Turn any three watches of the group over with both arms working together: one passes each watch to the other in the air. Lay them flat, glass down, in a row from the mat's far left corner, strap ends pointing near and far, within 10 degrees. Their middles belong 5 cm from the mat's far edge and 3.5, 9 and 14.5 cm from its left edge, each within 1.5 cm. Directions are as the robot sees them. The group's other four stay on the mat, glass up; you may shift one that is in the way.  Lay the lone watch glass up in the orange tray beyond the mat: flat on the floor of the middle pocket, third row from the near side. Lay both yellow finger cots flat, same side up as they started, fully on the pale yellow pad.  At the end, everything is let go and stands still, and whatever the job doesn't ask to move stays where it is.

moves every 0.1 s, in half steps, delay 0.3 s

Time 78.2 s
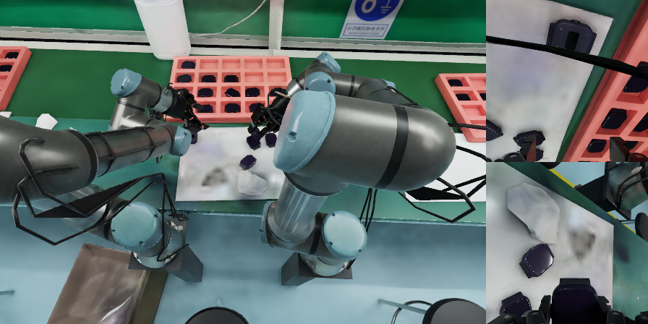C562 R510704382433569472430429491047 L470702396558577525473489596074

R459438555483486566490 L544432502518484443500
R459438555481484566490 L545432500517484444500
R459438555481484566490 L543432499517484444500
R460438553481484566490 L543432499517484444500
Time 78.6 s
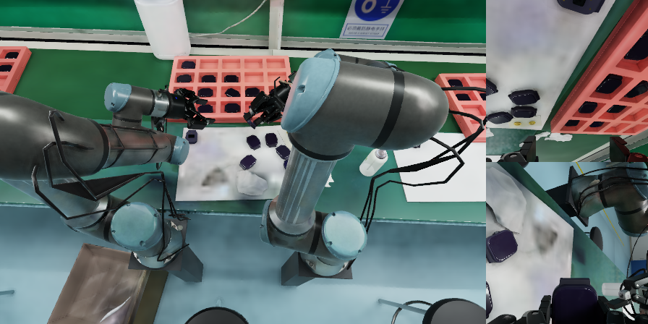C562 R505696388419546463453412493047 L476694397572560535464490593074

R460436553481484566490 L544432498515484444500
R460436553481484566490 L544432498515484444500
R466444549482486557490 L539440500515486450500
R471454542485488550490 L532448500512488458500
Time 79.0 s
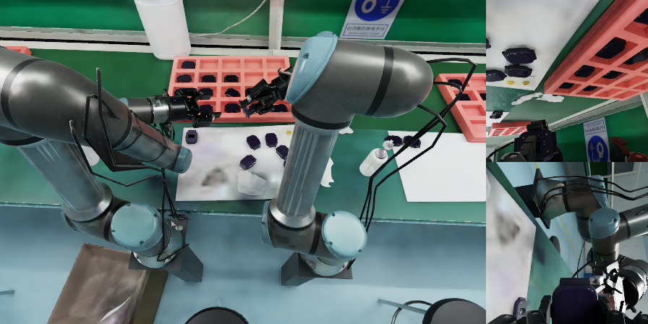C562 R500688394413520454479402498047 L481686397581539544455493589074

R480468531489492534490 L522464498510492469500
R486482518493496523490 L515476499505494481500
R492492510496498511490 L509486499504496489500
R496498505498498506490 L504492500
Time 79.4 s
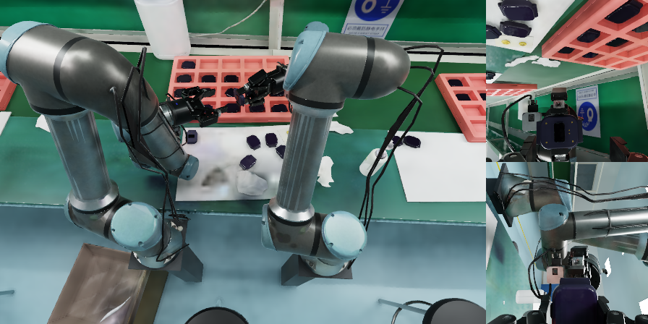C562 R496681400414495448503400504047 L486679397584519551449498586074

hold
hold
hold
hold
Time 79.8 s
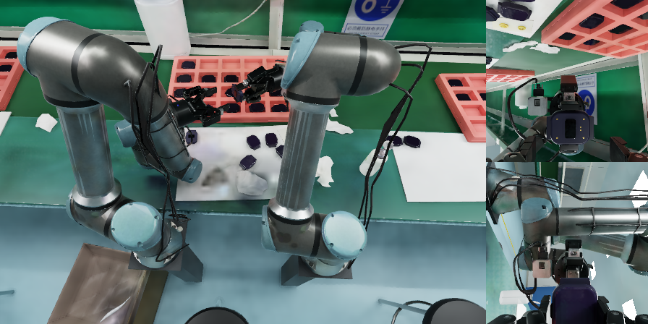C562 R495679402416488447510401506047 L488677397584512553447500585074

L508504507
L518508514
L520508514
L528508517
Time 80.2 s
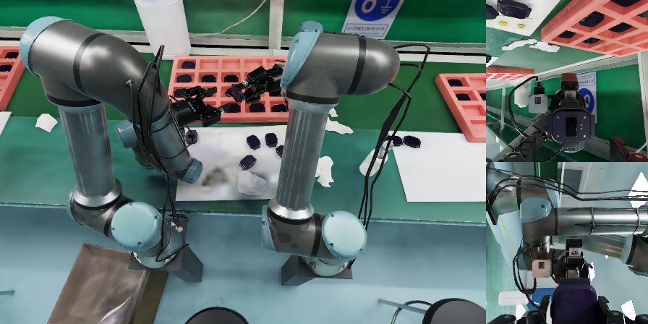C562 R495679402416488447510401507047 L488677397584512553447500585074

L531508520
L526506516
L529506520
L533506521
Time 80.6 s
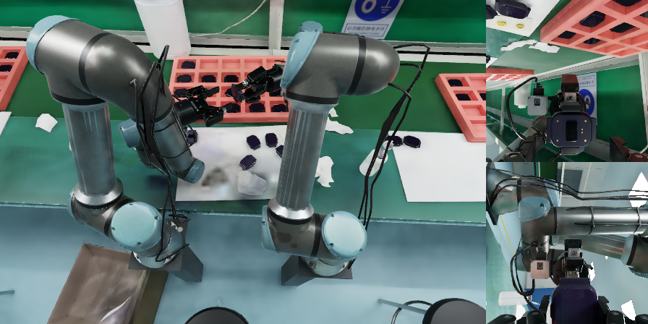C562 R495679402416488447510401507047 L490678399584512553447500585074

L528504517
L530504518
L529504520
L527504519
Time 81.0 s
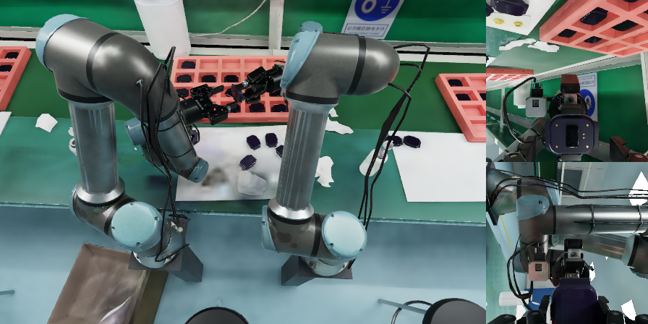C562 R495680402416488447510401507047 L493678401584512553447500585074

L526504516
L520504514
L515502510
L510502508499500502460
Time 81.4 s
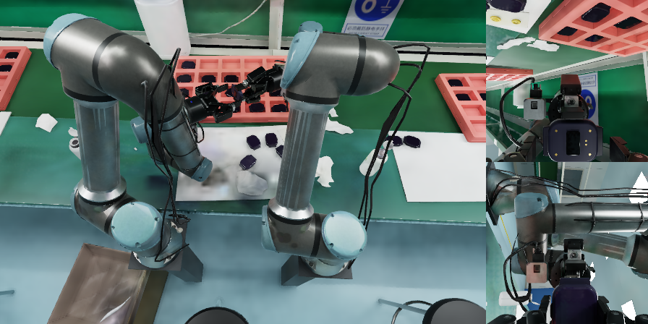C562 R495679402416488447510401507047 L497679403584512553447500585074

L505500504499500502460
L503500503499500502460
hold
L502498501502502501460
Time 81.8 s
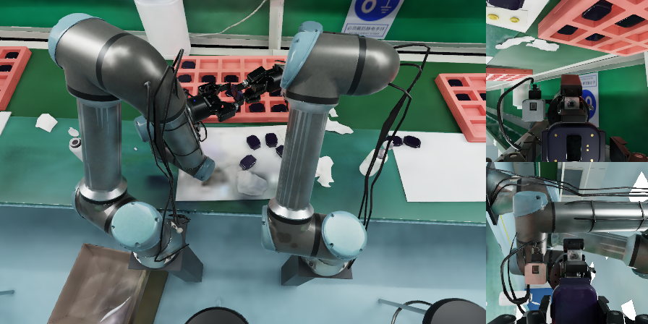C562 R495679402416488447510401507047 L499679404584512553447500585074

L502498501502502501460
L502498501502502501460
hold
hold
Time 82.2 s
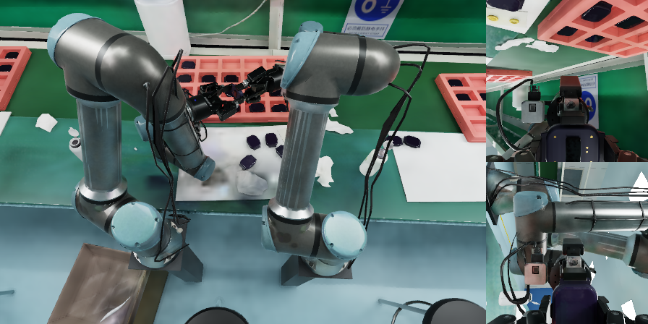C562 R495679402416488447510401507047 L499679404584513553447499585061

hold
hold
R498500499500500500514
R498500499500500500514
R498500499500500500514
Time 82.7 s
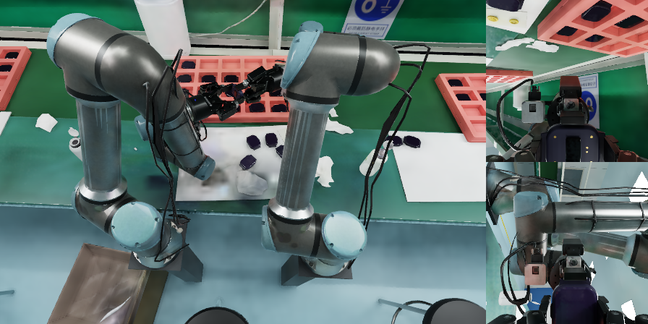C562 R495679402416488447510401507046 L499679404584513553447499585061

R498500499500500500514
R498500499500500500509
hold
hold
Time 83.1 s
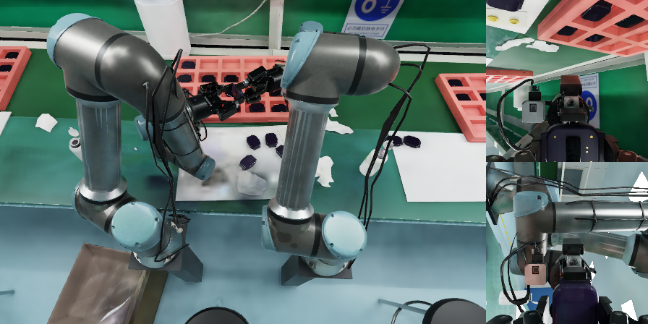C562 R495679402416488447510401507060 L499679404584513553447499585061

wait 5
R504500501 L491498495
R507502503 L483498489
R510502506 L474496484
R514502508 L467496479
R522510504501500496500 L466502478499500504490
R529518498505500491500 L465508480497502507490
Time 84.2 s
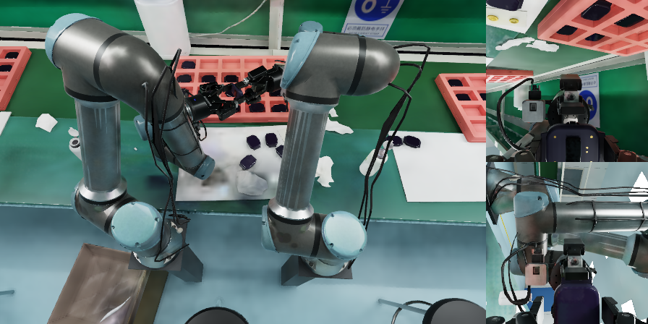C562 R495679402416488447510401507060 L498679404584512553447499585061

R533526493507500488500 L467514481496504511490
R529522492507500488500 L473514485496504511490
R530524488511500483500 L475520488494506517490
R531526486515500478500 L476524489494506521490
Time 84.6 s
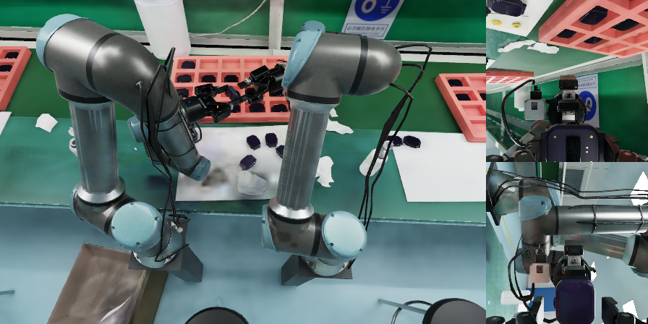C562 R497680402416489447509401506060 L494679402584514552447498585061

R534530485519498473500 L476528491492508527490
R529526486518498477500 L480526490493508525490
R529528486518498475500 L478528491492508527490
R532528484519500473500 L478528491491508529490
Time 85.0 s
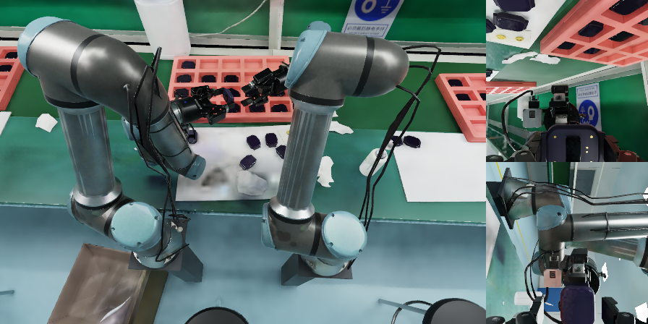C562 R500683401415497447502400501060 L491681400584520550449497586061

R532530483520500469500 L478532491490510531490
R529528486517500472500 L479528492490508526490
R530528484519500473500 L479530492490508526490
R530530484520500471500 L479530492492508527490
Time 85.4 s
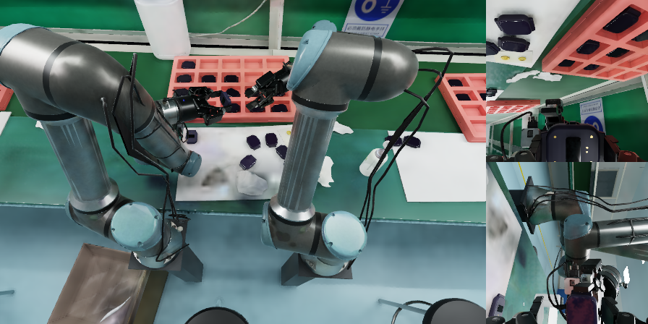C562 R504686399416510446492401494060 L489684400583531547453494588061

R532532483520498469500 L479532492491510529490
R529528486519498473500 L483528494493508525490
R529528486519498473500 L482530495492508527490
R532530484520500471500 L481530495491508529490
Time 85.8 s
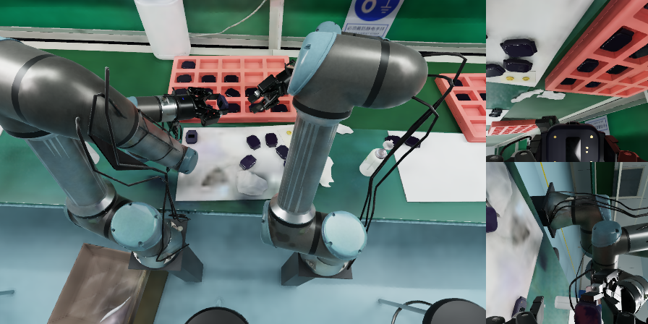C562 R508690396419526448479404485060 L486688399580544542457492590061

R532532483520500469500 L481532495490510531490
R529528486516500474500 L482528495492508527490
R530528484517500472500 L482530495492510527490
R530528484519500473500 L482532495491510529490
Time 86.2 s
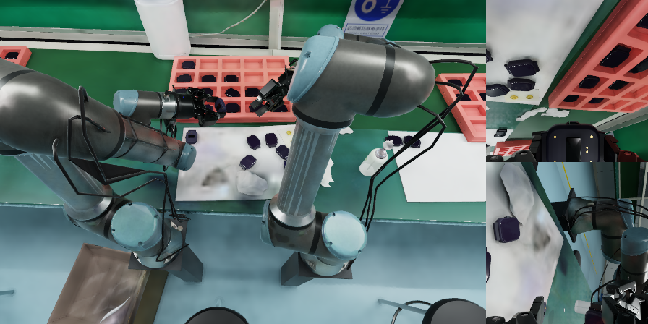C562 R511693395423538449469408478060 L484691398576553538461491592061

R532530483520500469500 L481534495490510531490
R529528486519500473500 L484528496492508527490
R529528486519500473500 L482530495492508527490
R531530486520500471500 L482530495491508529490
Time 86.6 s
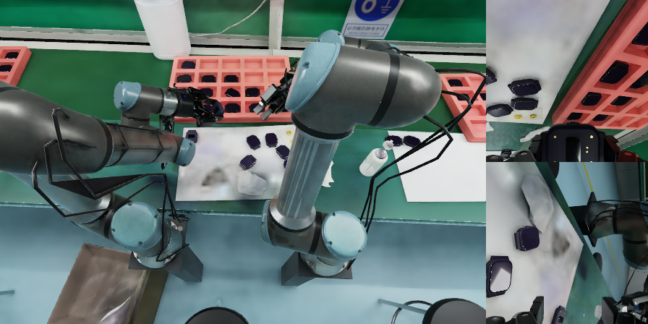C562 R514697392428550452459414471060 L482695398571563533466490593061

R532532484520498469500 L481532495490510531490
R529528486517498472500 L484528496492508527490
R529528486517498472500 L484530496492510527490
R530530484519498473500 L482532495493510529490
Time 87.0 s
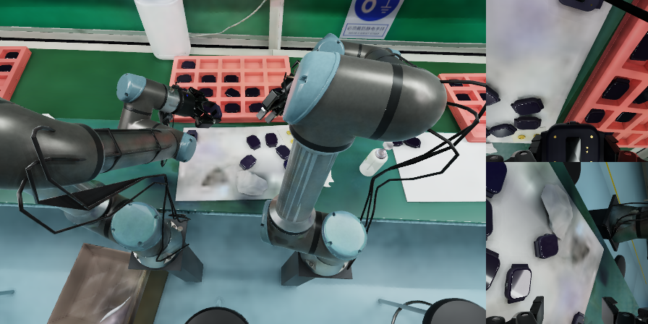C562 R517700391435562457449422464060 L480698397564572528470490595061

R531532482520500469500 L482534497492510531490
R527528485518500475500 L484530496492508527490
R527528485519500473500 L484530498492508527490
R529530486520500471500 L484530496491508529490
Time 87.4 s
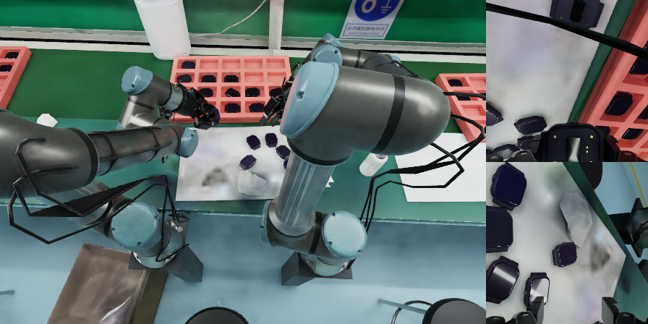C562 R521704388444574462440432457060 L477702397555581522476490596061

R530532484520498469500 L482532497490510531490
R527528485519500473500 L484528496492508527490
R527528485519498473500 L484530496492510527490
R529530486520500471500 L484532496491510529490
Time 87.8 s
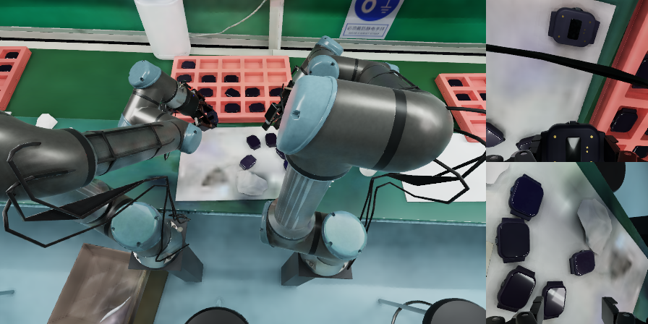C562 R525708386453583469433444452060 L475706396546587518480491598061

R530532484520500469500 L482534497492510531490
R527528487517500472500 L484530498492508527490
R527528485519500473500 L484532498492508527490
R529530486519498473500 L484532498491510529490
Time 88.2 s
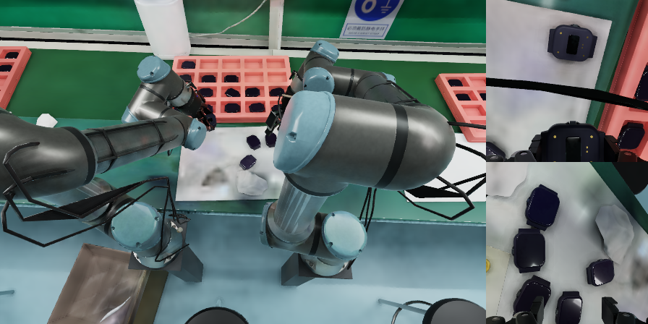C562 R528711384463590475428456447060 L473709396536592513485492599061

R530532484520498471500 L484534496490510531490
R527528487518498475500 L486530497492510527490
R527530487519500473500 L486532497492510527490
R527530487519500473500 L486532497492508527490
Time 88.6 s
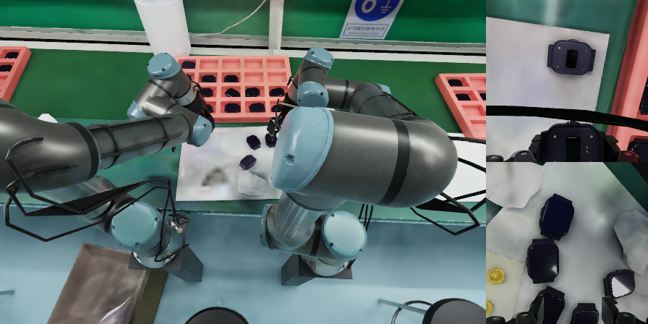C562 R531714383473594482424467444060 L472713395527596509489494599061

R527530487520500471500 L485532499493508529490
R527528487519500473500 L485530499494508528490
R524526488516500474500 L487528499493508525490
R521526489516500476500 L488526498493508523490
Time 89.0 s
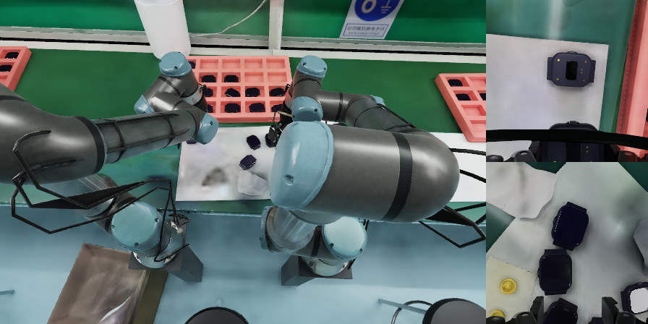C562 R534718381484598489421480442060 L470716395516599505493496600061

R519522490514500480500 L490524498494506521490
R516522491510500485500 L492524499496506516490
R514520492506500490500 L494524500498504510490
R511520494504500495500 L494524500498502506490
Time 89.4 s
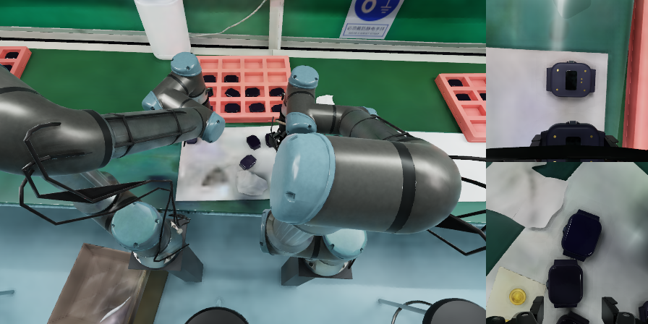C562 R537722379496600497420495440060 L468720395505600501497499600061

R510518495 L494522500
R508518495 L494520498
R508516497 L494520498
R507516498 L496520499
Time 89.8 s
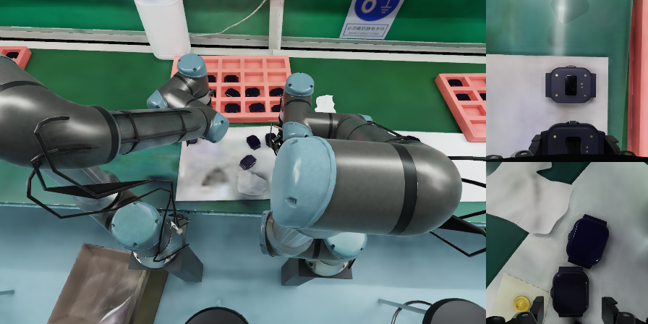C562 R539724378500600500420500440060 L468722395501600500499500600061

R505516498 L496518499
R504514500 L496518499
R503514499 L496516499
R503512499 L499514497
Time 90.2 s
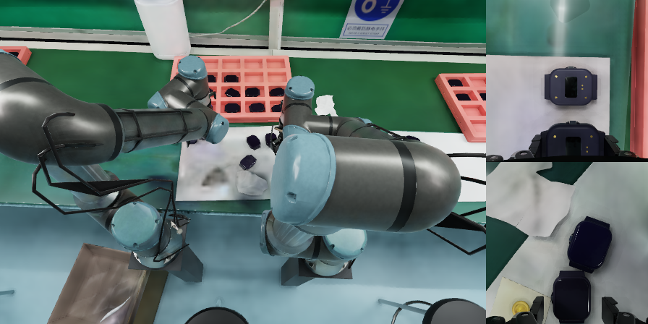C562 R539725378500600500420500440060 L467724395501600500499500600061

R503512499 L499514497
R503512499 L499512497
R503510499 L499512497
R502510501 L499512497
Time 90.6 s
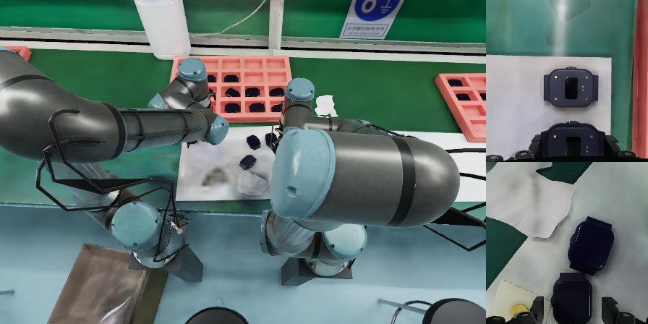C562 R539727378500600500420500440060 L467726395500600500499500600061

R502510501 L498512499
R502510501 L498512499
R502510501 L498512499
R502510501 L499512497
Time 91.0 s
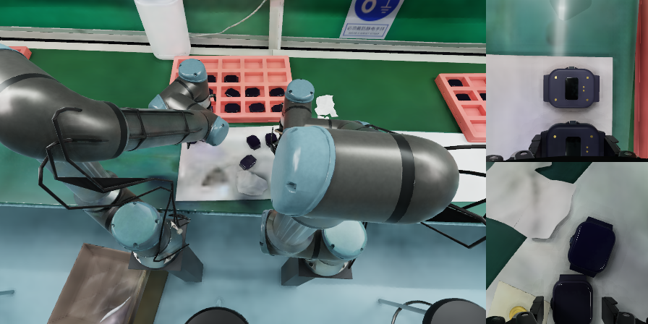C562 R540728378500600500420500440060 L467727395500600500499500600061

R502510501 L499512497
R502510501 L499512497
R502508501 L499510497
R502506501 L499508497
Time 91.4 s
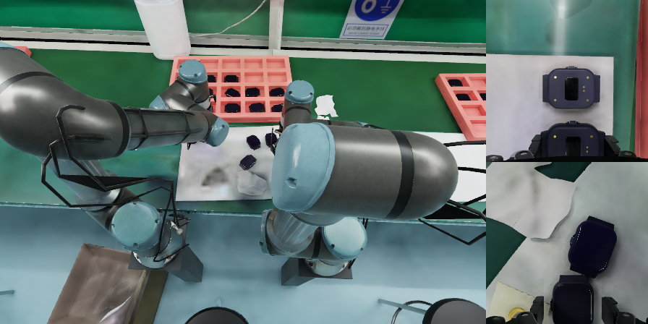C562 R540729378500600500420500440060 L467727395500600500499500600061

R502504501 L498506499
L498504499
hold
hold
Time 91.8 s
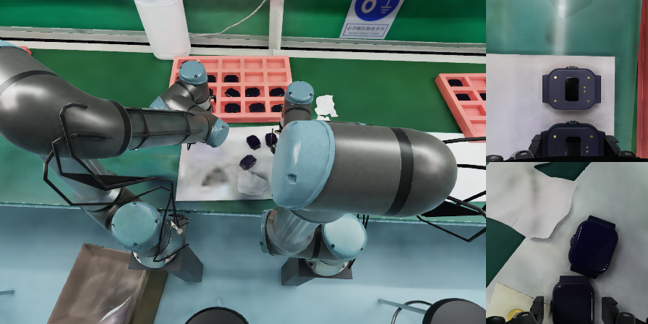C562 R540730378500600500420500440060 L467728395500600500499500600061

R499502502 L500504500
R499504504 L502504501
R499508504 L502510501
R499510504 L502512501
R499512504 L502514501
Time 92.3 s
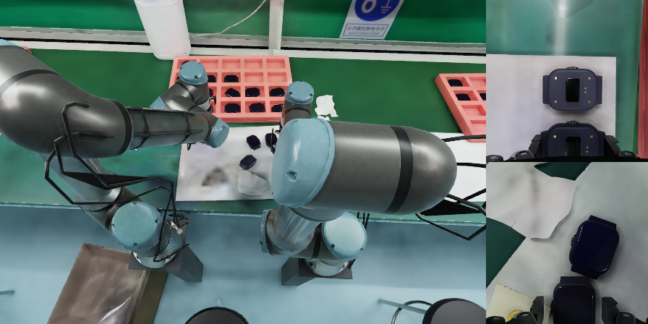C562 R540730378500600500420500440060 L467729395500600500499500600061

R497512501 L502516501
R498510499 L502512501
R498508499 L500510500
R498506499500500500460 L500506500500500500514
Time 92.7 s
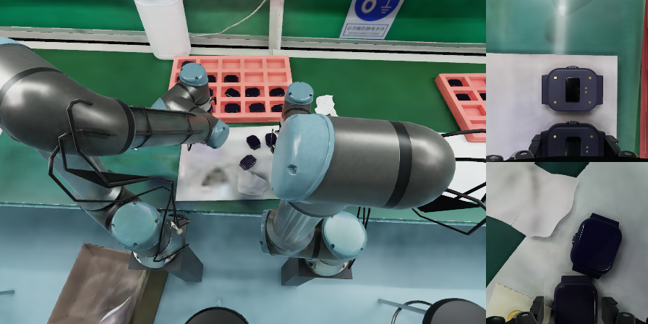C562 R540731378500600500420500440060 L467731395500600500499500600061

R498502499500500500460 L500502500500500500512
R498502499500500500460 L500500500500500500512
L500500500500500500512
R498500499500500500460 L502500501500500500509
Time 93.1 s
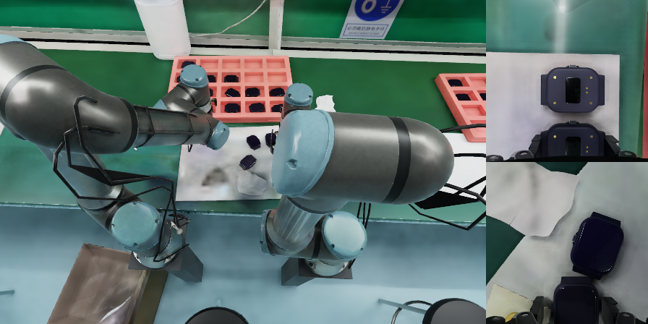C562 R540732378500600500420500440059 L467732395500600500499500600061

R498500499500500500460
R498500499500500500460
hold
hold
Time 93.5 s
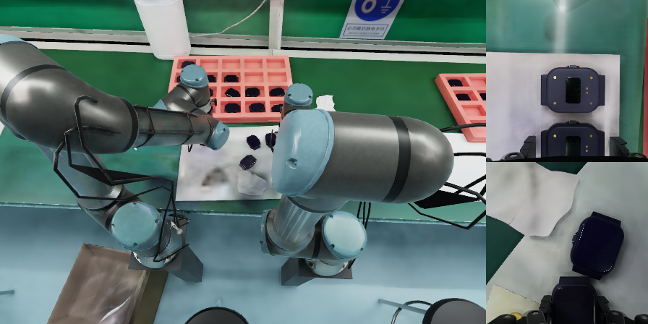C562 R540732378500600500420500440046 L467732395500600500499500600073

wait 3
R500490500 L500490500
R500482500 L500482500
R501468498 L498468499
R501454503 L498456499
R493446506495500507490 L502446501503498493500
R485442511491500513490 L506442500505496487500
R471440519484500526490 L515438501508492473500
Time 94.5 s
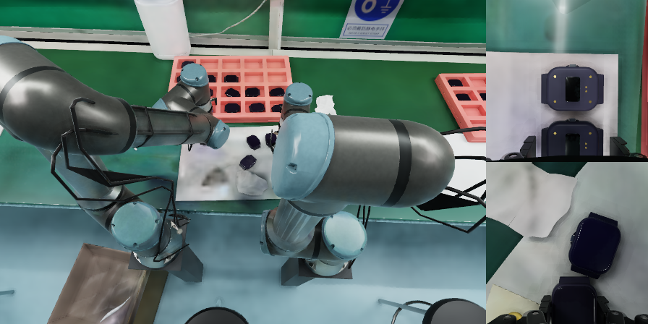C562 R539730378500600500420499440046 L467730395500600500499500600074

R458438525476502536490 L521436502512488464500
R450436530470502544490 L523436500514486454500
R443434532465502551490 L525436501515484450500
R440434533464502555490 L525436501516482446500
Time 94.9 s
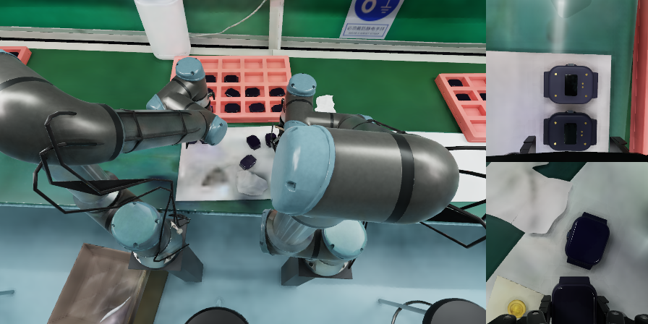C562 R538725379495600496420493440046 L468723395505600502497499600074

R440434535464504555490 L527436502515482444500
R440434535463504557490 L528434500515482444500
R440434535464504555490 L528434500515482444500
R440434535463504557490 L528434500517482444500
